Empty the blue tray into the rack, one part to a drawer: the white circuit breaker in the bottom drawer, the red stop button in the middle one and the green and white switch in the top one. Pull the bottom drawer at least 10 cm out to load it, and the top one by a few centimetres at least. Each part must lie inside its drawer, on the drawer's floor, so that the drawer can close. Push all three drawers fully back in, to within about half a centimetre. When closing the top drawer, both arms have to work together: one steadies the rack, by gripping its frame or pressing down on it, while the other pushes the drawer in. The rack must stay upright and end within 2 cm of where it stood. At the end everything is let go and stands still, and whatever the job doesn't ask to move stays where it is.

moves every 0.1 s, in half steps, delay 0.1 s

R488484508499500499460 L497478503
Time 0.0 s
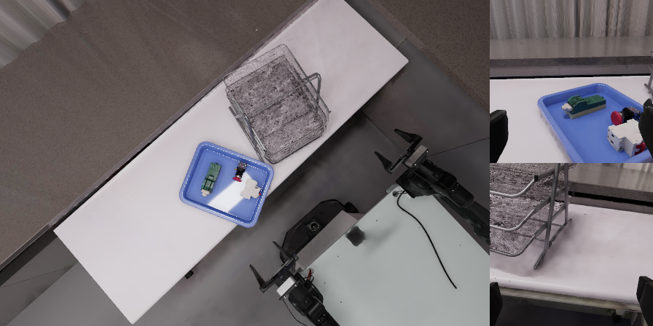C582 R625780304430522568567487573100 L519769210431505572573503569100

R478468515499498499460 L493456507499500499500
R460472529483502506460 L485458516490500491500
R445480539470506516466 L478466521482498481500
R440492542450512531479 L470486530477496469500
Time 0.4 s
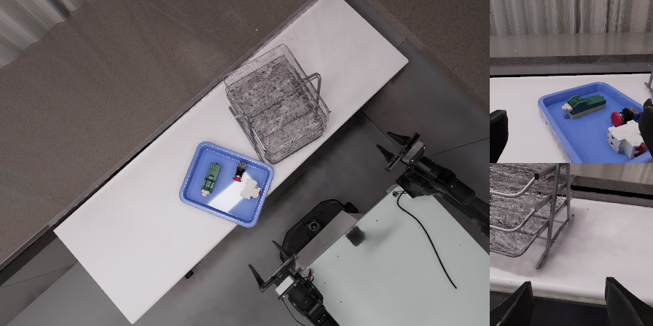C582 R621779306431528566567491574046 L518766211431511572572503569100

R440494542441518544493 L463498534476494462500
R442496531437520551500 L464506543482494454500
R442496523436520553500 L465512547486492450500
R441498508435518554500 L477518558490492445500
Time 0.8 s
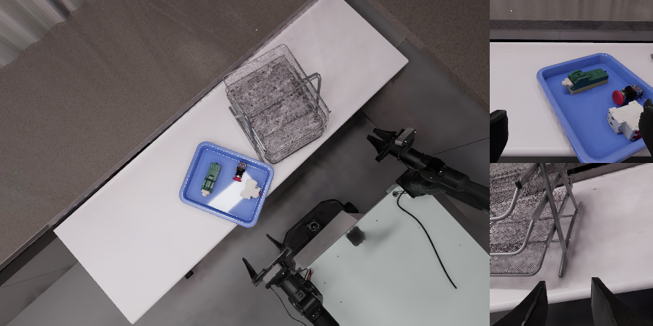C582 R611780312431537562572530563032 L513766216435536567571499570100

R439500501433518553500 L487524564493492442500
R439502496434518551500 L501532574493494442500
R437504492434520548500 L508538577490494442500
R439508487433524547500 L519544580486494447500
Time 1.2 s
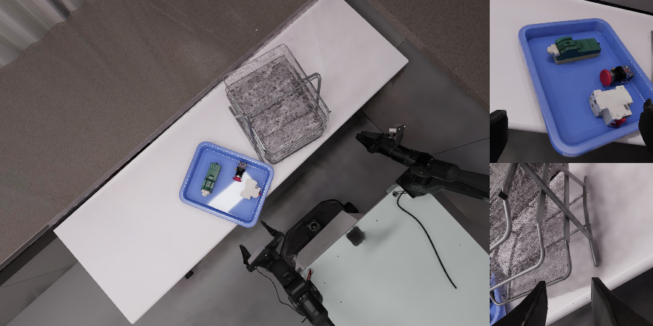C582 R602782312428543554566568533032 L511772227448560561565481574100

R438510482431526546500 L526550581485494446500
R439518477431530543500 L532556575481492450500
R438522473431532540500 L533560568475494456500
R435536468434536534500 L531560555473492462500
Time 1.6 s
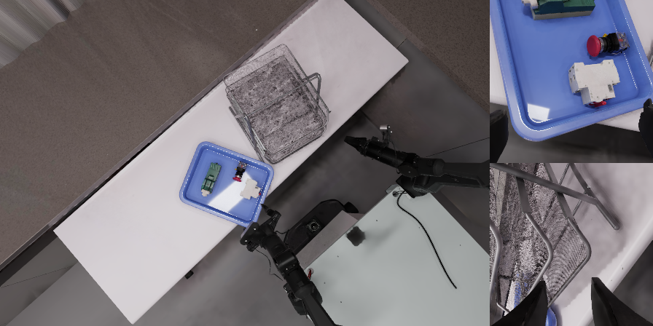C582 R593786310427549547551586490032 L514782241467580550556474578100

R430544461435540533500 L526558543473492467500
R432540471457532523500 L517544526476494476500
R437528483477524517500 L512530514481496483500
R457506494493512510500 L511508502488498489500
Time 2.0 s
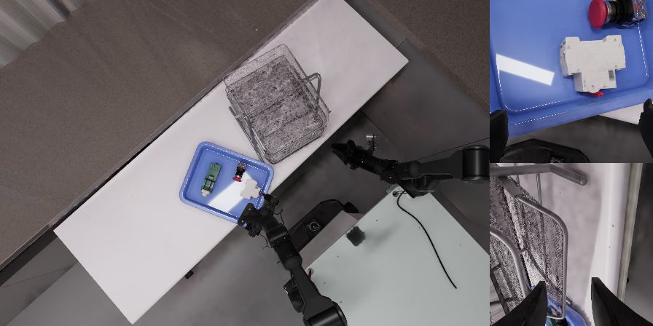C582 R583796306431556546534581453032 L516793249479591537550478584100

R476488497500504508500 L511494497494498495500
R489480498502498507500 L511486491
R491478498503496506500 L511482491
R490478496503494506500 L509482490
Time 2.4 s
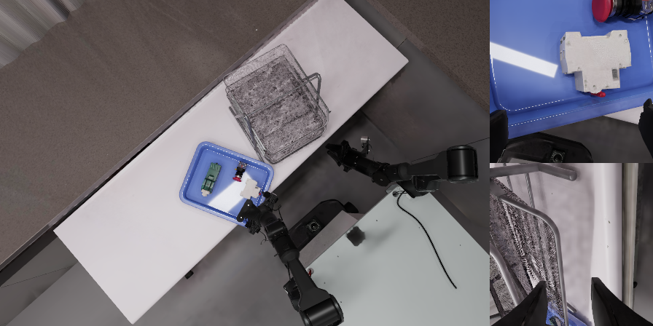C582 R580799306433556549530581449032 L516795250481592534549479584100

R491478495503494506500 L509482490
R491478495503494506500 L509482490
R491478495503494506500 L509482490
R491478495503494506500 L509482490
R493478496503494506500 L507482493
R491478495503494506500 L506484497
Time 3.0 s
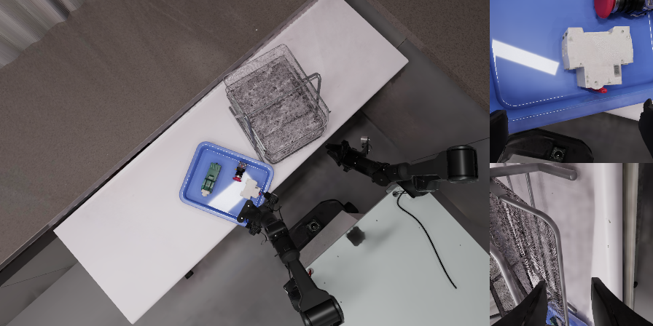C582 R580799306433556549530581449032 L516795249482593532549480585100

R491478495503494506500 L503490500
R491478495503494506500 L501494499
R493478496503494506500 L501496499
R491478495503494506500 L501496499
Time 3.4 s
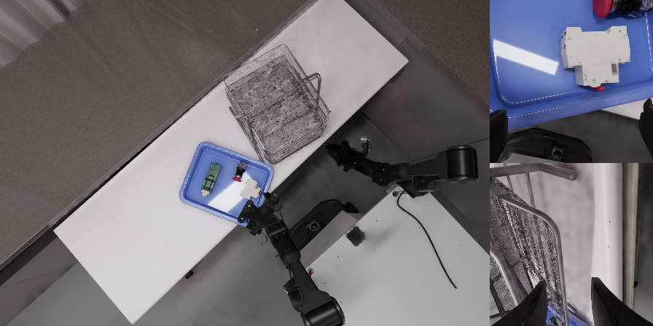C582 R580799306433556549530581449032 L517794249482593532549480585100

R491480495503494506500 L501496499
R493480496503494506500 L500496500
R493480496503496506500 L500496500
R493480496503496506500 L501496499
